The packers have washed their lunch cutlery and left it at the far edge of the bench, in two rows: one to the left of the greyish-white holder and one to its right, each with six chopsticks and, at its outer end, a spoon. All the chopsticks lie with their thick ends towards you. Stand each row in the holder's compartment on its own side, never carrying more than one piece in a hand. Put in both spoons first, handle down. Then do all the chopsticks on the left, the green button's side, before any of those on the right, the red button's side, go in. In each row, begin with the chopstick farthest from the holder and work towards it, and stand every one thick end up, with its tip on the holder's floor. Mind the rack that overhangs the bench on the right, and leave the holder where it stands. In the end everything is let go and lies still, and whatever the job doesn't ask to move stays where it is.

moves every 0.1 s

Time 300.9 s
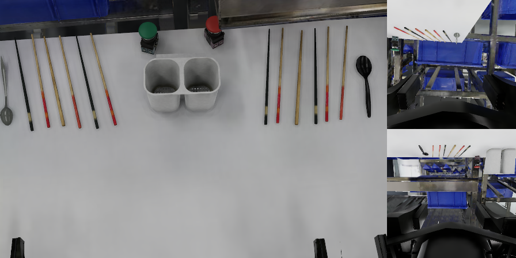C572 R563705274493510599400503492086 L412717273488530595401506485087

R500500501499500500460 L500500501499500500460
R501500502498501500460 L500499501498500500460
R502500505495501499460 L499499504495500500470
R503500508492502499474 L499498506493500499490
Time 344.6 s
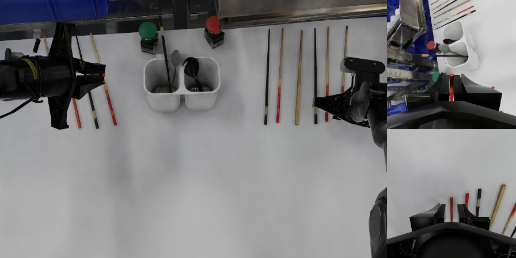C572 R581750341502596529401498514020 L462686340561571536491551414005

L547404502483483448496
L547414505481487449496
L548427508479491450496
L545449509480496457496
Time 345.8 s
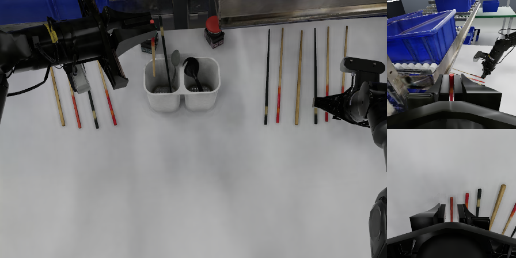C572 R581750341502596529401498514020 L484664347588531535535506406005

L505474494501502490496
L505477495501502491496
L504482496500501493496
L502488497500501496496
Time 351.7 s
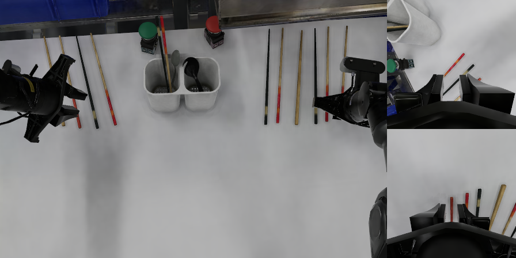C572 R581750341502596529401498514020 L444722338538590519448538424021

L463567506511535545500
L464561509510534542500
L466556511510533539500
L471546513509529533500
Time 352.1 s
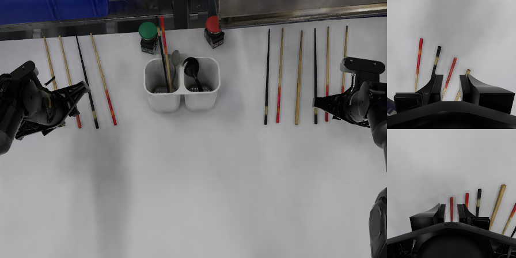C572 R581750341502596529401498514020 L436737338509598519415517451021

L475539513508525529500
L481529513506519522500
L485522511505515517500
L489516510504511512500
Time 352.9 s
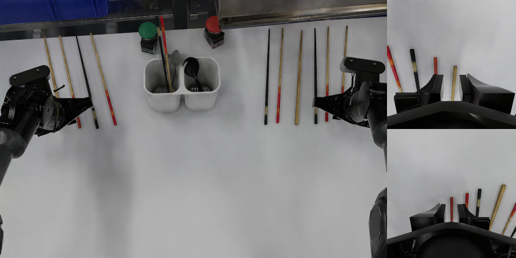C572 R581750341502596529401498514020 L432744339495597523406502467021

L494511508503506507500
L494508507502505506500
L495505505501503504500
L497502503501502502500
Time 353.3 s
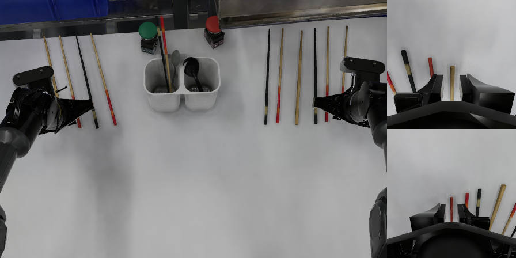C572 R581750341502596529401498514020 L431747340491597525404499471021

L499499502
L499498501
hold
hold
L499503498
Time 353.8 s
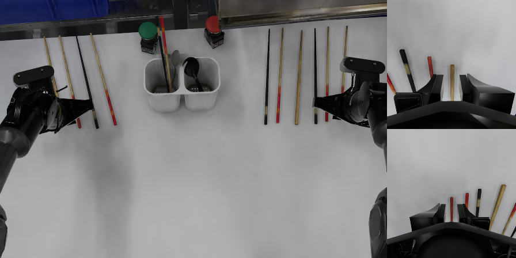C572 R581750341502596529401498514020 L430747341491596525404498472021

L499507497
L499511498
L500514499
L500514500
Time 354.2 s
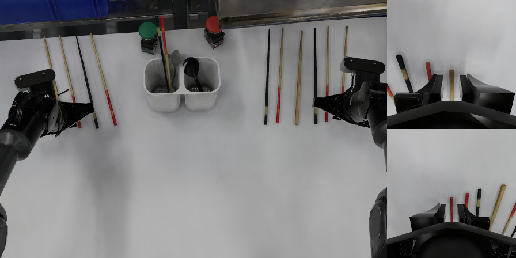C572 R581750341502596529401498514020 L430750340491596526404498473021

L500515500
L500512500
L500509500
L500506500
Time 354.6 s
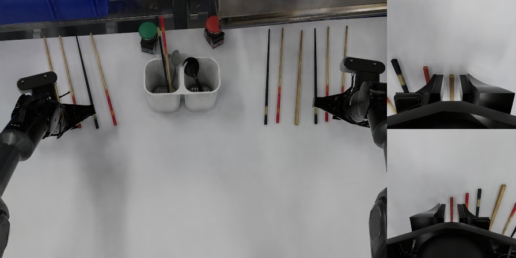C572 R581750341502596529401498514020 L430752341491596526404498473021

L500505499
L500505498499498500478
L500505498499498500478
L500505498499498500491
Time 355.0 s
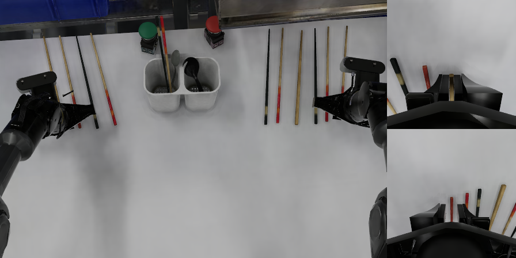C572 R581750341502596529401498514020 L430752341491596527404498473006

L501505498499499499495
L501505498499500500495
L501504498499500500495
L500498498
L500493498
L502483498500499499495
L503473497
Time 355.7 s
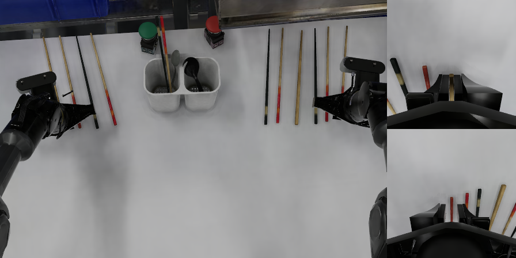C572 R581750341502596529401498514020 L430752340490596526404498472006

L513461497505493491495
L524450500510487484495
L535436502511477473495
L542427502509471466495
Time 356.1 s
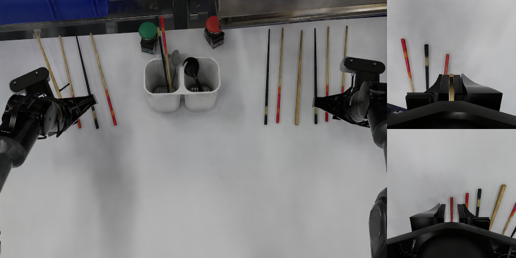C572 R581750341502596529401498514020 L437739339502595531411516457006

L544420502503469461495
L545415502498470459495
L545411501493474458495
L543409499491477457495
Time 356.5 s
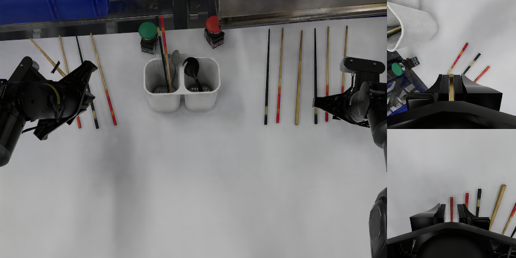C572 R581750341502596529401498514020 L451717340529590533443543431006

L542407497491480457495
L541405496491481457495
L541403496490481455495
L540401497490481454495
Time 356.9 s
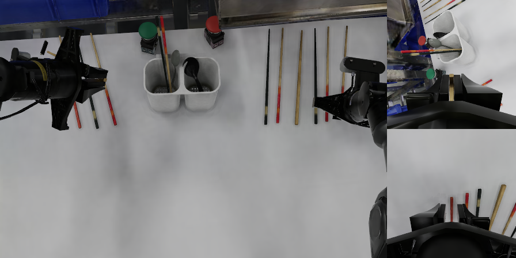C572 R581750341502596529401498514020 L462693340555576533482550415006

L541401499487482451495
L542401500485483448495
L542413502483487450495
L541427505481491452495
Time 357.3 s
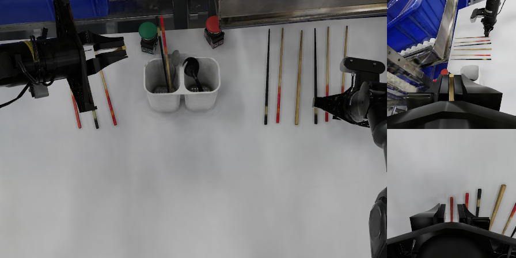C572 R581750341502596529401498514020 L474670342578551537522533408006

L537447509483495459495
L534459509485498464495
L526467506489500472495
L519470503493500478495
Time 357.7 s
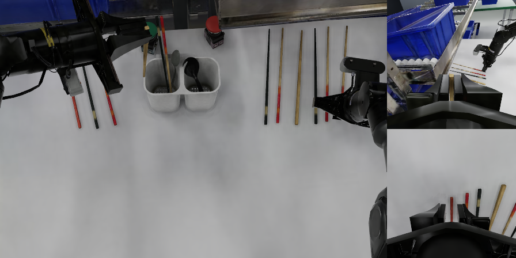C572 R581750341502596529401498514020 L483667346587535534533509406006

L512470499498500484495
L508468496501501487495
L506469494502501489495
L505470493502502490495
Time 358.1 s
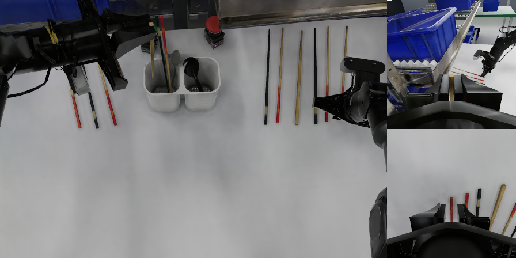C572 R581750341502596529401498514020 L484666347588532535535505406006

L505470493502502490495
L505470493502502490495
L505474494501501491495
L503480495501501493495
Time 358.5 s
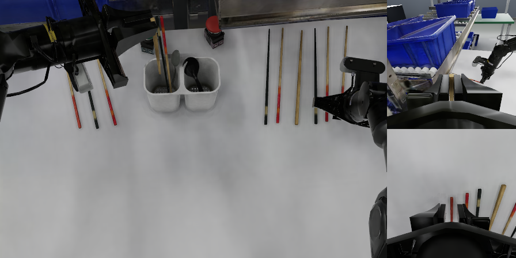C572 R581750341502596529401498514020 L485662347590527534535504406006

L502486495500501495495
L501490496
L500494497
L500497498
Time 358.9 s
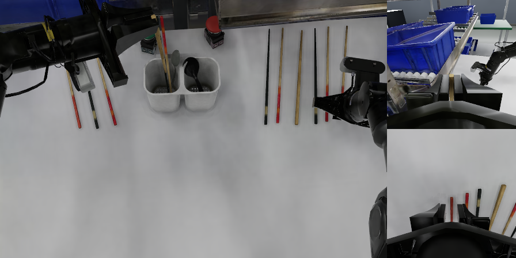C572 R581750341502596529401498514020 L486659346591524534534503406006

hold
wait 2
L500512503499500501495
L500523505497500501495
L501536509496500501495
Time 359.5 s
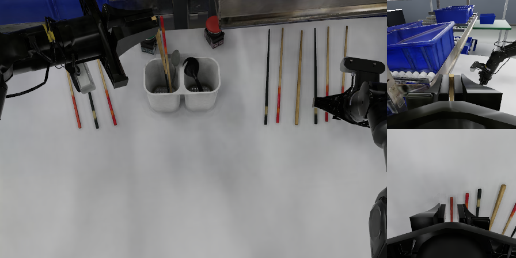C572 R581750341502596529401498514020 L486661346591524533534502406006

L501545512494500501495
L501550515494500501495
L501555517493500501495
L500557516493500501495
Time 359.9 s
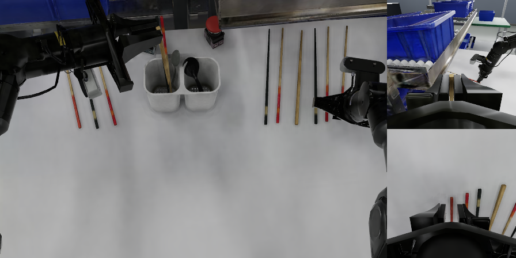C572 R581750341502596529401498514020 L487674349591526531533497406006

L500556515493500501495
L500552513493500501495
L500547511493500501495
L500541508494501501495
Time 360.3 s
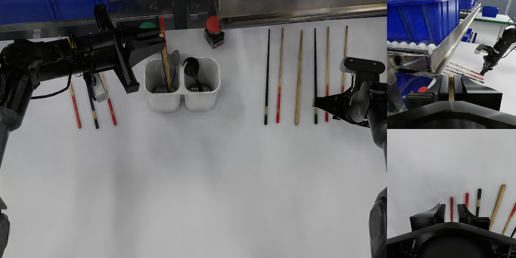C572 R581750341502596529401498514020 L487688353591528531535491407006

L500536505495501501495
L500528502496502501495
L499521500497502501495
L499515498498502501517
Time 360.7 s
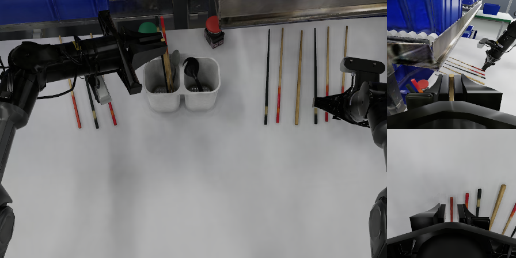C572 R581750341502596529401498514020 L487694355590530531535489407008

L499510497499502500517
L500509497498502500512
L500509497
L499509496
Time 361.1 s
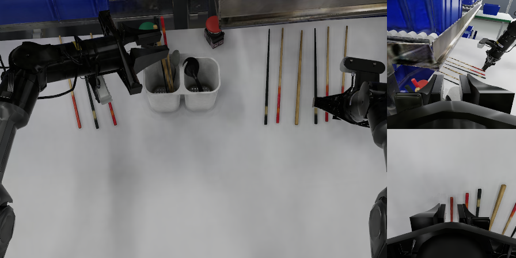C572 R581750341502596529401498514020 L487695355590529531535489407021

L499509496
L499508496
L500506496
L501503497
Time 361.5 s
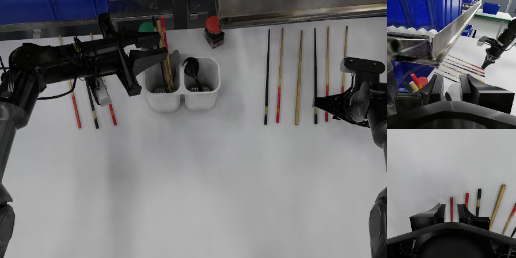C572 R581750341502596529401498514020 L487697355591530530535487407021

L501501497
hold
hold
L498494499
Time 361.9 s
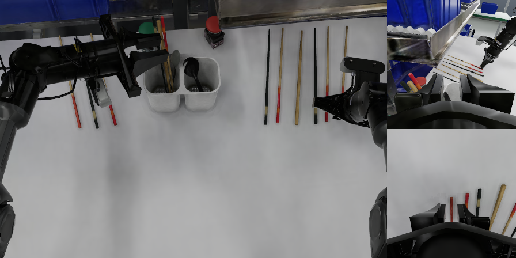C572 R581750341502596529401498514020 L487697354591530529534487407021

L495488498
L488482496502500501500
L483475493503500502500
L468479486510502508500
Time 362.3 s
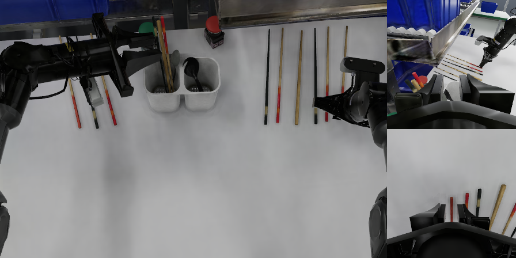C572 R581750341502596529401498514020 L483694353591531529533489406021

L455488480514503513500
L443511472521508525500
L438529468525512534500
L445545471526518542500
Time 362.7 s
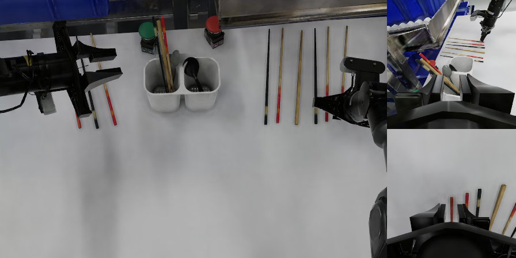C572 R581750341502596529401498514020 L464696344583548528523517404021

L453554476524522547500
L464559485521526548500
L469561492520528549500
L474561498519531548500
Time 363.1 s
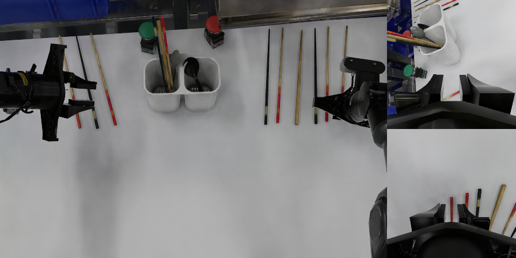C572 R581750341502596529401498514020 L453711337559578520479539411021

L475563502518533548500
L474566505516535547500
L472567507515536547500
L472562510514536545500
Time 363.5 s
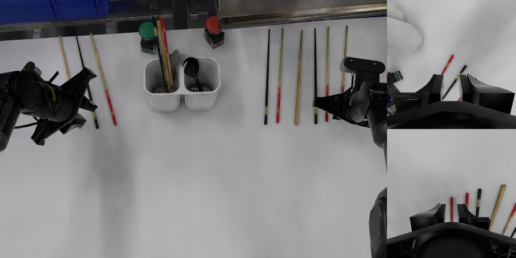C572 R581750341502596529401498514020 L447729336526595515431530434021

L472556513514536543500
L475545515513532536500
L478536516512528531500
L482524516510522523500
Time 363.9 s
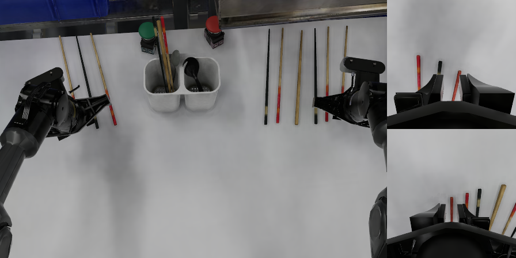C572 R581750341502596529401498514020 L442743336501598519409508460021

L486516515509517518500
L489509513507512513500
L492505512506509509500
L493503512506507508500
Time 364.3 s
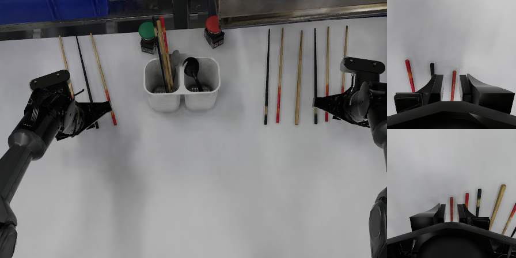C572 R581750341502596529401498514020 L441746337495598520406502467021

L494502512506507507500
L494502512506507507500
L494502512506506506500
L495502509504506506500
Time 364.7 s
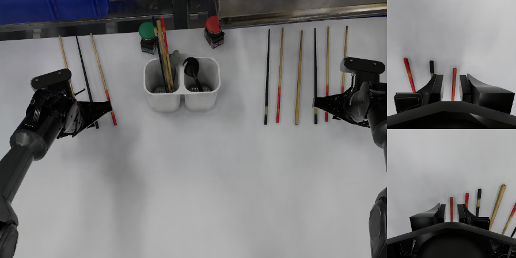C572 R581750341502596529401498514020 L440746338493597523405501470021

L495501506503504505500
L496500504502503503500
L498499503
hold
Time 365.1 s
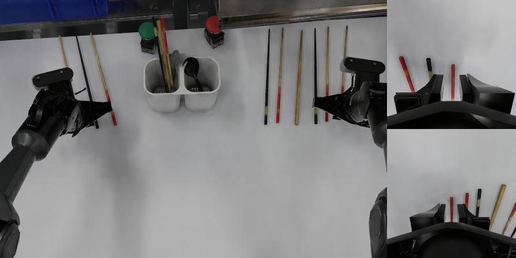C572 R581750341502596529401498514020 L440746340491596526404499473021

hold
hold
L499504498
L499508497
L499512498
